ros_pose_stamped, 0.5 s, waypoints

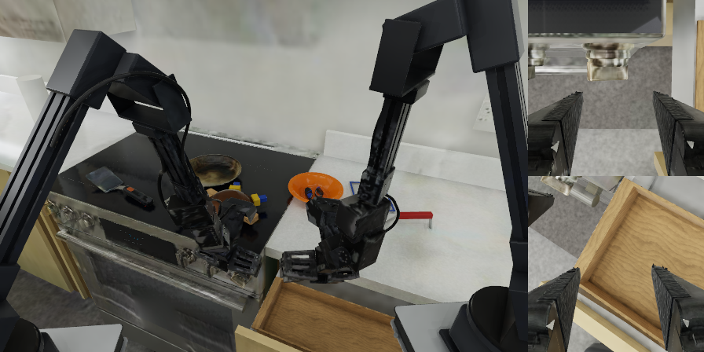R 231 -90 69, 49 27 -83, 8 -96 -26, 54. L 318 42 -3, 38 -19 -91, -45 -89 0, 53. Camera -186 16 596, 84 -6 -54, -8 -100 0
right_pose: {position: {x: 0.2306, y: -0.0902, z: 0.0692}, orientation: {x: -0.957, y: -0.006, z: -0.257, w: 0.137}}
right_gripper: {position: 0.0540}
left_pose: {position: {x: 0.3182, y: 0.0424, z: -0.0030}, orientation: {x: 0.949, y: -0.228, z: 0.211, w: 0.050}}
left_gripper: {position: 0.0529}

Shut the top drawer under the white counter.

right_pose: {position: {x: 0.1563, y: -0.0935, z: 0.0508}, orientation: {x: -0.975, y: 0.023, z: -0.198, w: 0.099}}
right_gripper: {position: 0.0544}
left_gripper: {position: 0.0543}
